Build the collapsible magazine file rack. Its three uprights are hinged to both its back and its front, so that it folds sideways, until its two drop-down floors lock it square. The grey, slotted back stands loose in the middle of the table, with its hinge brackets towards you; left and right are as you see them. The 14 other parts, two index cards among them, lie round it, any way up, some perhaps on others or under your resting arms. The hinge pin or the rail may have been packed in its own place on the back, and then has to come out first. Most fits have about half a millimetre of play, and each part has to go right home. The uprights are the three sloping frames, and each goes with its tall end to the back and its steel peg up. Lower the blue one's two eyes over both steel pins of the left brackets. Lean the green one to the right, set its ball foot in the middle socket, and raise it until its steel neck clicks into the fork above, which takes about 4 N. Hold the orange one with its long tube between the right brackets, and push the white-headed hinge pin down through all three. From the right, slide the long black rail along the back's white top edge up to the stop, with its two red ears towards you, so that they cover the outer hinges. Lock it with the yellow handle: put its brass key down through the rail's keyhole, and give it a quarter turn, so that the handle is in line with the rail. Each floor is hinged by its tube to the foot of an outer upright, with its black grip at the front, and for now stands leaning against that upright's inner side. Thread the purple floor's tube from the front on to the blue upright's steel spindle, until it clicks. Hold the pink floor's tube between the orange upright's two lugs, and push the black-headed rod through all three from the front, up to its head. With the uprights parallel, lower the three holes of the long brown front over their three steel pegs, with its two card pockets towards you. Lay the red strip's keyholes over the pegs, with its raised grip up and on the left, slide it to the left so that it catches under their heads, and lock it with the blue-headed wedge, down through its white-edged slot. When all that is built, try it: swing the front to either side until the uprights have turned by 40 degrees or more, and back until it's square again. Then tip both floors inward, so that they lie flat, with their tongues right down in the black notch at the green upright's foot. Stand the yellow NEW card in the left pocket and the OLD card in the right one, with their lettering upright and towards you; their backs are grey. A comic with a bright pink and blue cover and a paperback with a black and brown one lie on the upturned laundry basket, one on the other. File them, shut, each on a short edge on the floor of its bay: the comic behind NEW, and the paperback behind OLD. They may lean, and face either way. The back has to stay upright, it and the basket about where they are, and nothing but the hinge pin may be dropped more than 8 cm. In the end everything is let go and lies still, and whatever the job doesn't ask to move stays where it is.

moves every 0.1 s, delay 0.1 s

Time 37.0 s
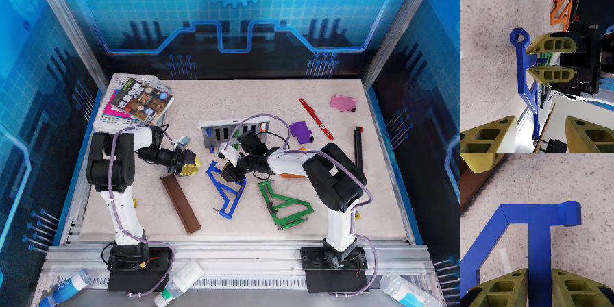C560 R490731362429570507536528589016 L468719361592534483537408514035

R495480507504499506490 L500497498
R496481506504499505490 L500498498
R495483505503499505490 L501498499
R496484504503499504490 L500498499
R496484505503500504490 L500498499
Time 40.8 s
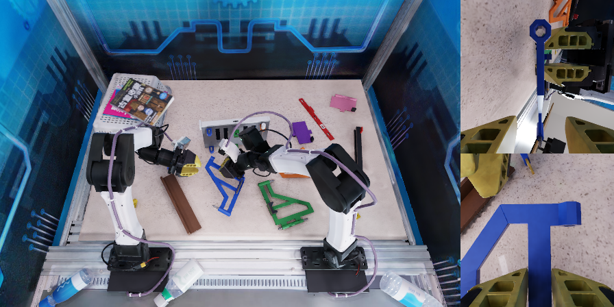C560 R489726364425566509535527590016 L469718360592534482537408514035

L523511496
L521512500
L519512504501497500500
L513509507501497500500
L507506507501497499500
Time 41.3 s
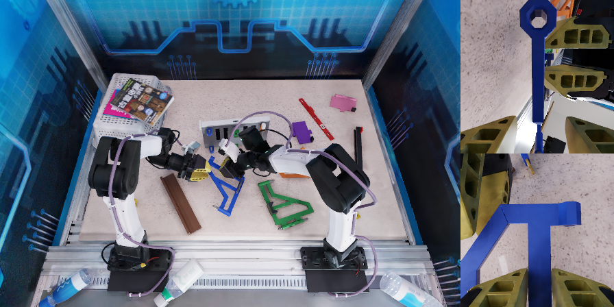C560 R488726364425565509535527590016 L478721356592534481538409516035

L502504507501497499500
L500504505
L500504503
L500503502
L500503502
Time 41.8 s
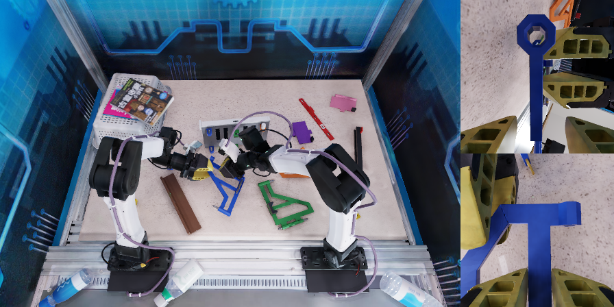C560 R488726364425565509535527590016 L478721358592534482537408516035

L500504501
L500504501
L499504501
L499503501
L500503501
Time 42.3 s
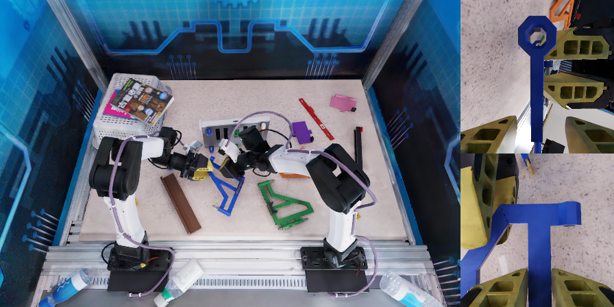C560 R489726363425566509535527590016 L478721358592534482537408516035

L500503501
L500503501
L499503501
L500503502
L500503501
L499503501
L500503501
L500503501
L499503501
L500503501
L500503501
L499503501
L499503501
L500504501501499500466
L500503501501499500466
L500503501501499500486
R499502499 L500502502
R499502499 L500502502
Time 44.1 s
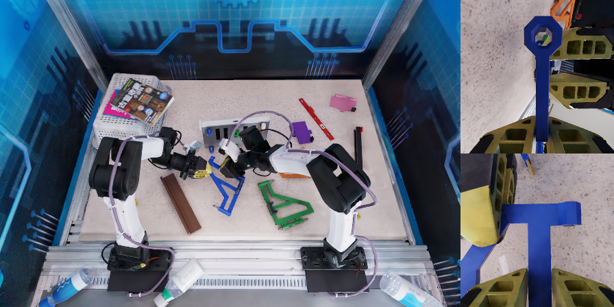C560 R489726364425565509534527590016 L478721358592534482537409516006

L500503502
L500503502
L500502502
L500502502
L500502502
L500502502
L500502502
R501502501 L500503502
R501502501 L500502502
R501502501 L500502501
L500502501
L500502501
L500502501
L500502501
L500502501
L500502501
L500502501
L500502501
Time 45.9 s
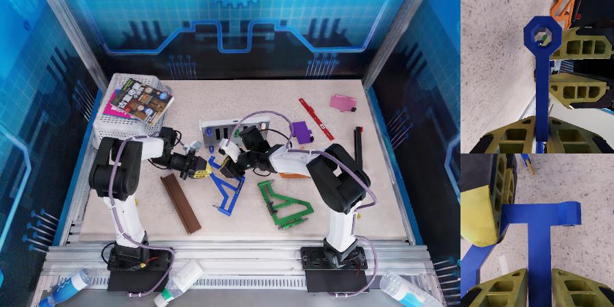C560 R489726364425565509534527590016 L478721358592534483537408516006

L500502501
hold
hold
hold
R500501499499500500519
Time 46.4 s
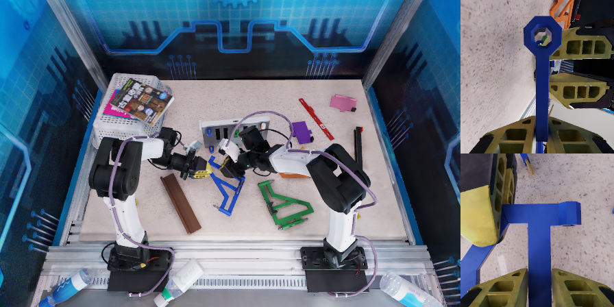C560 R489726364425566509534526590016 L478721358593534483536408515006

R500501499499500500519
R500501499499500500515
hold
R500502499
R500502498
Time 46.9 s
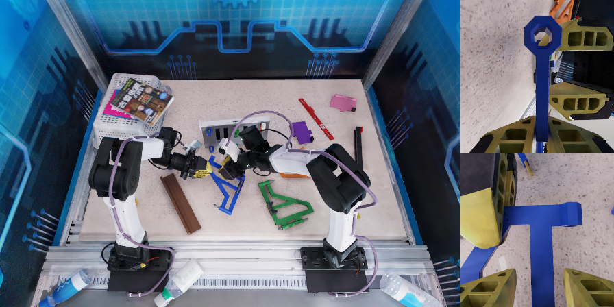C560 R489726364425565510535527590033 L478721358593534484536408516006

R500502498
R500502499
R510497495499498499500
R520492490498497498500
R527483489499496499500
R532475490501495500500
R532467505509496504500
R531465517516497507500
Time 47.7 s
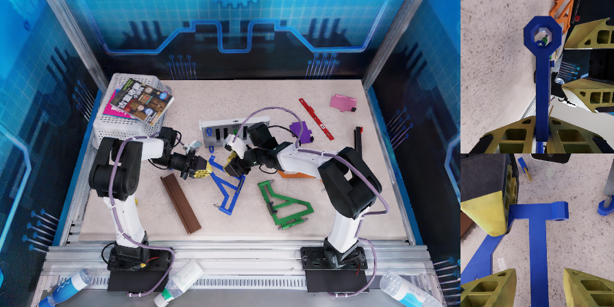C560 R495717366423562513535524590033 L478721358593534484536408515006

R528470525519498507500 L488498499495494511495
R522473530521499506500 L477496499490488523495
R513478523518498505500 L467484500492483538495
R508483516515497503500 L460473505496480549495
R504487507510496502500 L465468512502483556495
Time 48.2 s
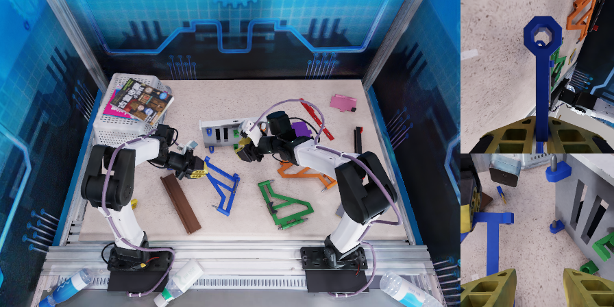C560 R504708376420553528538509592033 L473717357581557491558422523006

R502491502507496501500 L472467520507486559495
R502493500505496501500 L485468526511491559495
R501493499504497501500 L489469529514493559495
R502494499504497501500 L496471536517494554495
R502494499504497501500 L502478541519496549495
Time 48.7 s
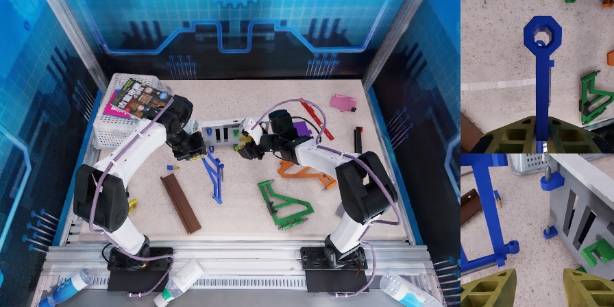C560 R504708377419552528537506593033 L476699366533594509593466513006

R502494499503497501500 L503496537516496539495
R502495498503497500500 L504505533514496530495
R502495498503497500500 L496514523510495519495
R502496498503498500500 L493517518507495511495
R502496498503498500500 L492511515507495507495
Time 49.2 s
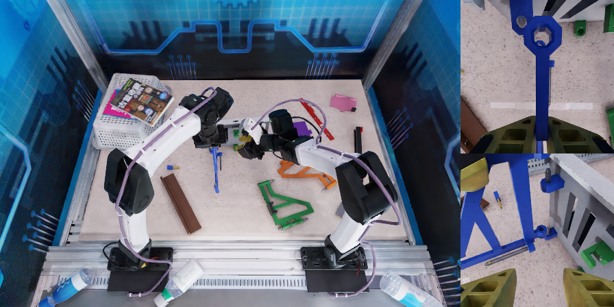C560 R504707377419551528536506593033 L482701372504598518600495507006

R502496498503498500500 L494508514506495505495
R502496498503498500500 L497503516507495504495
R503496498502498500500 L497502517508495503495
R503496498502498500500 L498502517508495503495
R502497498502498500500 L498502517507495503495
